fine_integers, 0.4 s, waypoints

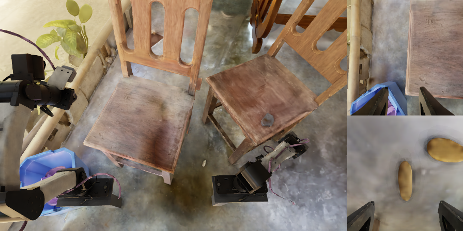R 132 -518 69, -3 5 -100, -94 34 4, 64. L 267 311 780, 53 -5 -85, -30 -95 -13, 30. Camera -134 -44 1367, 47 -1 -88, -2 -100 0
13160,-51829,6915,-17985,25623,905,6395,26669,31077,78006,-29405,5010,-8564,3028

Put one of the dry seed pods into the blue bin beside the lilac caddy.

12962,-51473,1597,-18141,25541,353,6296,26675,31060,77995,-29420,5015,-8564,2994
